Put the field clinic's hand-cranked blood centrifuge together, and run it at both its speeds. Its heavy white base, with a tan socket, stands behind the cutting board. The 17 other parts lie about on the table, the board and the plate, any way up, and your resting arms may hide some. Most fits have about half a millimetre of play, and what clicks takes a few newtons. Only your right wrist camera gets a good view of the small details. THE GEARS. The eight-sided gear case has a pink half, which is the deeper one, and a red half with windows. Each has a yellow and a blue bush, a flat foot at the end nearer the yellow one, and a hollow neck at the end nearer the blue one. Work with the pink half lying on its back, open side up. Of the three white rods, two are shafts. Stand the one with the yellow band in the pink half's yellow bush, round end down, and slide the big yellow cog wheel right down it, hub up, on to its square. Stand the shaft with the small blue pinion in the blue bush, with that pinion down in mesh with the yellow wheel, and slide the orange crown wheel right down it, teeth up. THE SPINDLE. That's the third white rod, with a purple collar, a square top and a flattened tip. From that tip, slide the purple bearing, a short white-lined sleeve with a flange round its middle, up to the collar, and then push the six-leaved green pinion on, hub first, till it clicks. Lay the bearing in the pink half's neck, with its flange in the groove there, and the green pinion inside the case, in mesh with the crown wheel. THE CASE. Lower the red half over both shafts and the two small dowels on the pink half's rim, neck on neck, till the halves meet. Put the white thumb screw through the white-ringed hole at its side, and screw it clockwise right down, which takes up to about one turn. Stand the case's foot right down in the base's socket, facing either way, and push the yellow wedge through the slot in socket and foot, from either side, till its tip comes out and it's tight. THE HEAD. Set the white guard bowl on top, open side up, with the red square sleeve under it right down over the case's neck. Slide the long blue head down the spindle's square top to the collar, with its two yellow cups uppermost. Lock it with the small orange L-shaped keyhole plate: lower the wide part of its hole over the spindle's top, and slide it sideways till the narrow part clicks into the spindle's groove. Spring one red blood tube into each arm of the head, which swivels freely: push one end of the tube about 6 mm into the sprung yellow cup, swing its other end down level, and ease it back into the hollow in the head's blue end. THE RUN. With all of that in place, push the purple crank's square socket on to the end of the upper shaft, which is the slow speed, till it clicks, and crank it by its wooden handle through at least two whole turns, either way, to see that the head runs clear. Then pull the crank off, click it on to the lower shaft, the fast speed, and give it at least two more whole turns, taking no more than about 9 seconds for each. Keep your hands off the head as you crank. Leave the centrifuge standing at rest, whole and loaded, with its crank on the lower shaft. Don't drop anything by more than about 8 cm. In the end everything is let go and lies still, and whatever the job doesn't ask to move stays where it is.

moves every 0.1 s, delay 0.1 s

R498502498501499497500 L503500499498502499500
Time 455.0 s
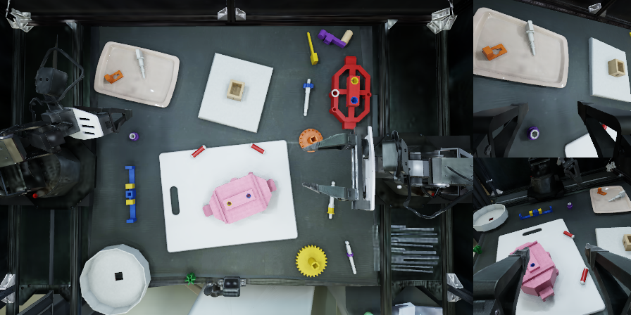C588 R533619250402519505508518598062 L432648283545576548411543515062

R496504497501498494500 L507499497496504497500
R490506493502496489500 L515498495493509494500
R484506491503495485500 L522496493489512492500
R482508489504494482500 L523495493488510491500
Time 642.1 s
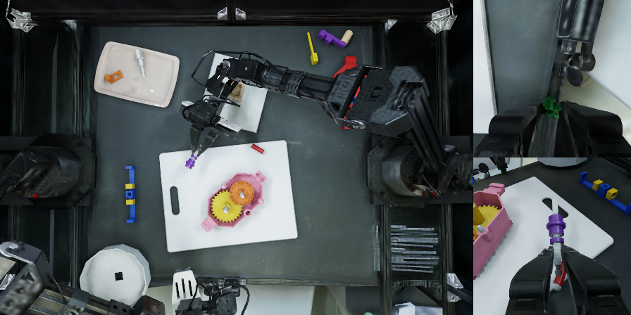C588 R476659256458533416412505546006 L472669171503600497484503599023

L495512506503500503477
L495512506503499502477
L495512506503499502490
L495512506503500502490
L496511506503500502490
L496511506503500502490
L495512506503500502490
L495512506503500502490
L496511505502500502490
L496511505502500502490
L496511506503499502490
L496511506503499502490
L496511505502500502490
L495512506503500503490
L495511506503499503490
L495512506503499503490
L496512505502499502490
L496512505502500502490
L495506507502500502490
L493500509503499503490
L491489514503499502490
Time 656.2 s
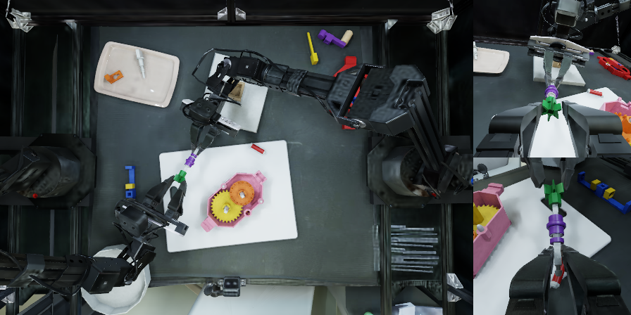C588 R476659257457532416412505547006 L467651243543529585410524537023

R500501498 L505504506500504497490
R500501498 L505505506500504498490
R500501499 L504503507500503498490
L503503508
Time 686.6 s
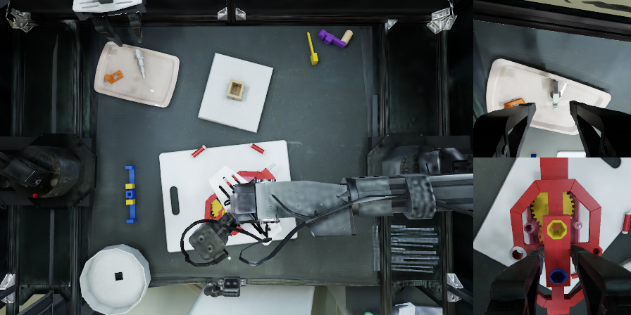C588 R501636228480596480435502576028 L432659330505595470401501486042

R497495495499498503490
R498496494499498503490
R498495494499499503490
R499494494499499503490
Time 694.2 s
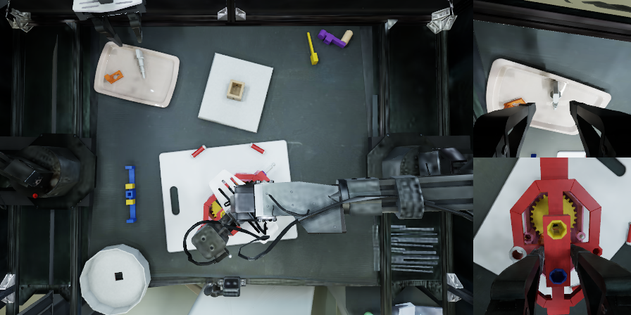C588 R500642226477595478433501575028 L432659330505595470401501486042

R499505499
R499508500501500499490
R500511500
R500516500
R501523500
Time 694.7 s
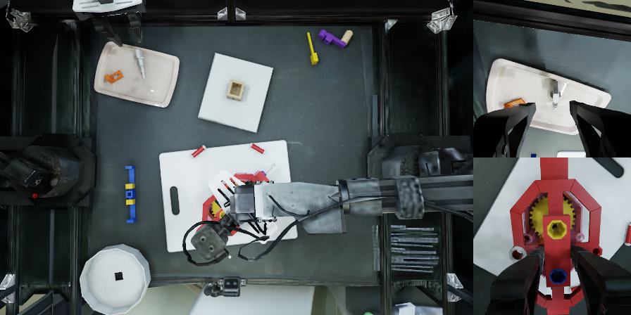C588 R499641226476595478433500575028 L432659330505595470401501486042

R503529501500501497490
R505531500500501497490
R506531501500500496490
R508530502501500495490
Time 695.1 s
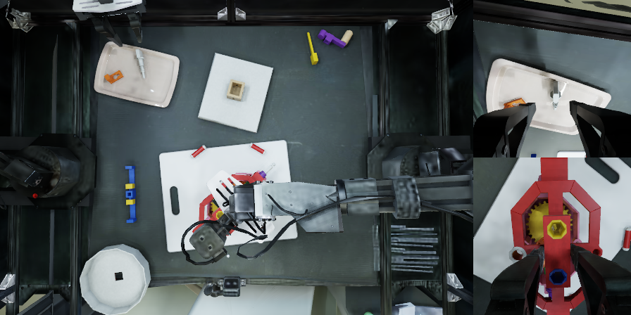C588 R497643226471593478434498575028 L432659330505595470401501486042

R509532502501500494490
R510535503501500493490
R511534503501500493490
R511537504502500492490
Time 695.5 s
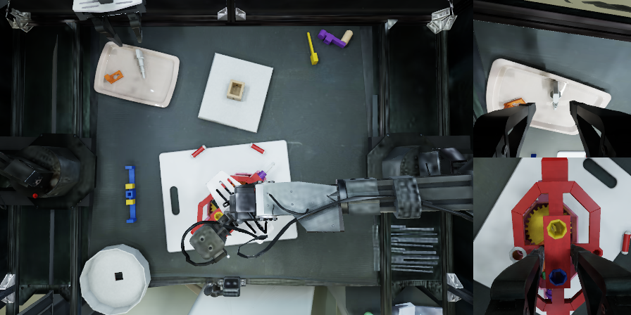C588 R496643225469592477434497575028 L432659330505595470401501486042

R513541504502499491490
R513542504502499491490
R514544505502500491490
R514541505502500491490
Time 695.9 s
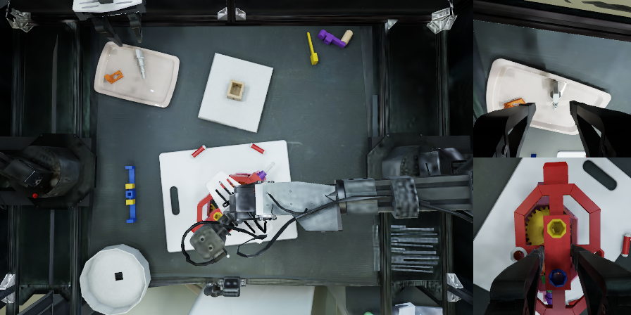C588 R495644225469592476434497575028 L432659330505595470401501486042

R515537505502500491490
R516537505502500490490
R516537505502499490490
R517537506503499489490
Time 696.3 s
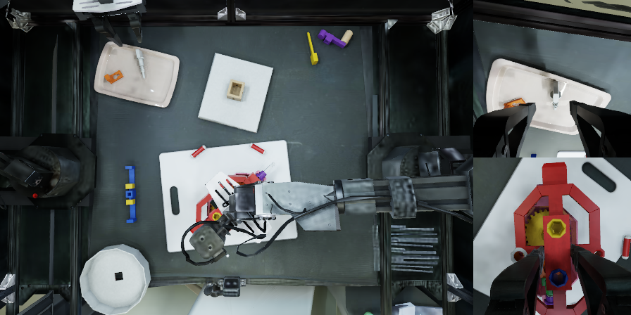C588 R495645225467591476434496575028 L432659330505595470401501486042

R516536506502500489490
R516536506502500490490
R516536506503500490490
R515535505503500490490
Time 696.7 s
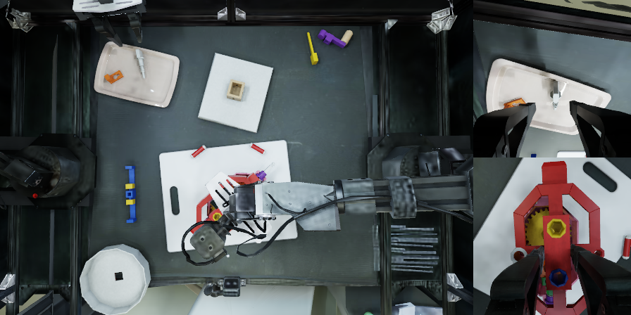C588 R495645225468592476434496575028 L432659330505595470401501486042

R515536506502500490490
R515536506502500490490
R515535505502500490490
R515535506502500490490
R516536506502500490490
R515535506502500490490
R515535506502500490490
R500500500500500500490
hold
R502505500
R502506501
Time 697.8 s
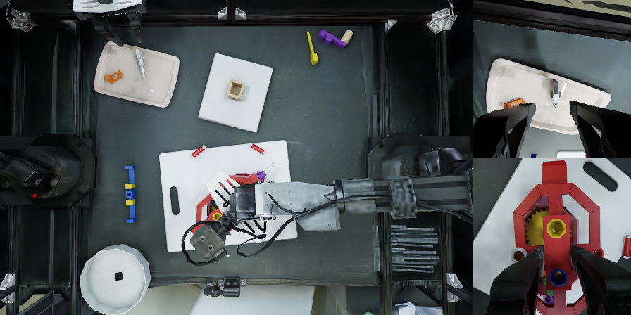C588 R495645225468592476434497575028 L432659330505595470401501486042

R502506501
R502506501
R502506501
R502505501
R502505501
R502505501
R502505501
R502505501
R502505501
R502505501
R502505501
R502505501
R501504501
R501503501
R501503501
R502503500
R502503500
R502503500
R501504501
R501503501
R502503500
R502503500
R502504500
R501504500
R501503500
R501503500
R501500500
R501498500
R501492500
R500487500
R502483501
R502479501498500502490
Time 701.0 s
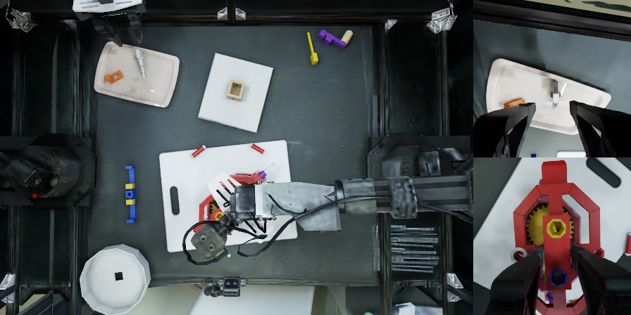C588 R497645225472593477434498575028 L432659330505595470401501486042

R508478502496501503490
R513479504495501503490
R517482508495501503490
R519485510495501503490
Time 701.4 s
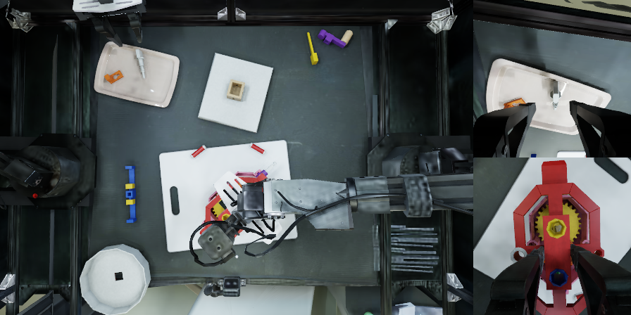C588 R502642225472592473433502574028 L432659330505595470401501486042

R511486507496502503490
R509486504496502504490
R509487503496501504490
R509487504496501503490
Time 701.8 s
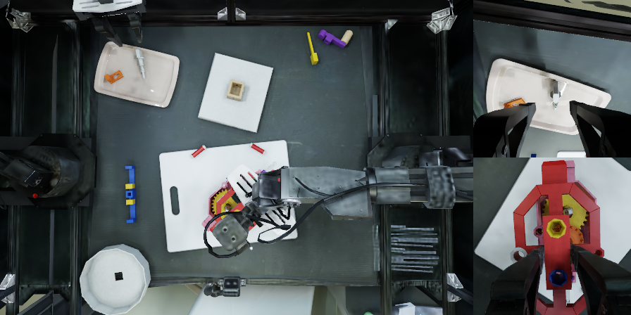C588 R507642227473591470434505575028 L432659330505595470401501486042

R505488504497501503490
R504489504497501503490
R504490503497501503490
R504489503497502503490
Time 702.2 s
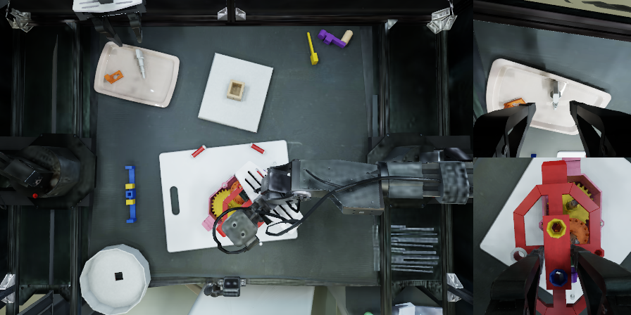C588 R511641227473590467434507574028 L432659330505595470401501486042

R504489504497502503490
R501491503498501503490
R499494503499501503490
R498494502499501503490
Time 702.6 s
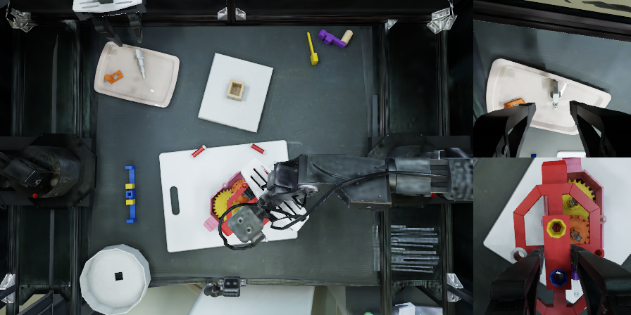C588 R513641228472590465434508575028 L432659330505595470401501486042

R497492501499501503490
R497491501
R497490501
R497490501
R497491501
R497491501
R497491501
R496490501
R496490501
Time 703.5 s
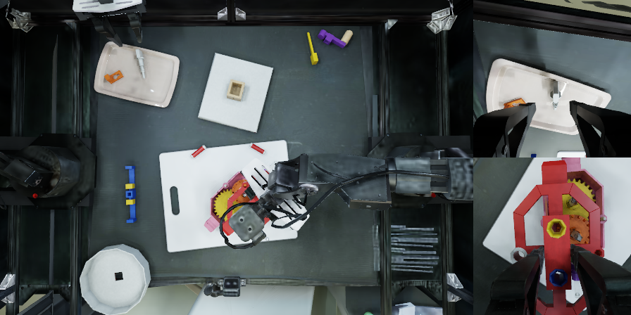C588 R513642228472589465434508575028 L432659330505595470401501486042

R496492502
R496492502
R496492501
R496492501
R496492501
R497494501
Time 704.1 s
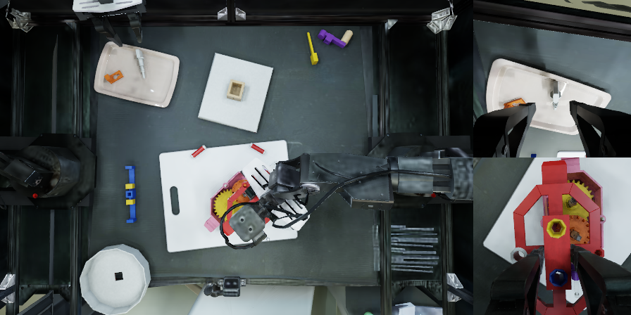C588 R513641228471589465434508575028 L432659330505595470401501486042

R497495501
R497496501
R498497500
R498497500
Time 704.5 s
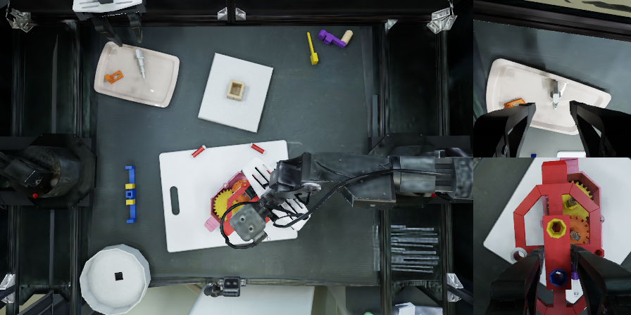C588 R513640228470589465435508575028 L432659330505595470401501486042

R498497500
R498498500
R498498500
R498498500
R498498500
R498498500
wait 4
R497500500
R495500499
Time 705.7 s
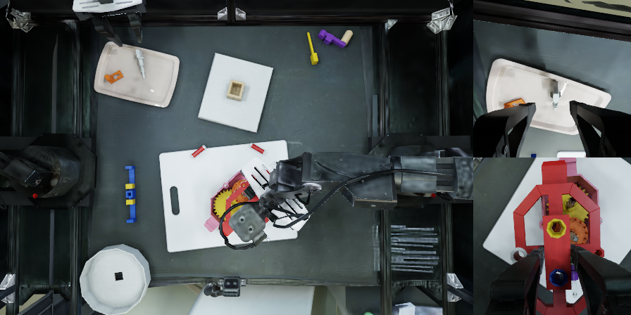C588 R512639228469588465434507575028 L432659330505595470401501486042

R489501498500499499490
R485503497
R483506497
R484506496500498498490
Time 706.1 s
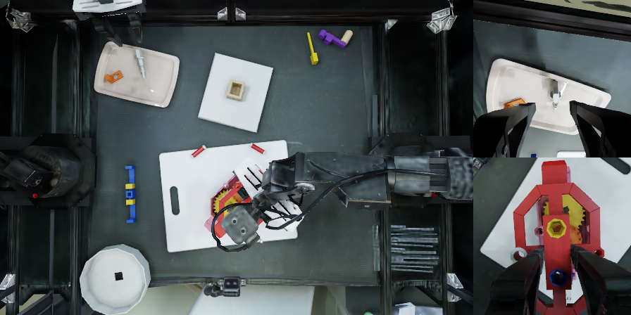C588 R508638228468588465434506575028 L432659330505595470401501486042

R488506496
R490506497
R492506496
R493506496
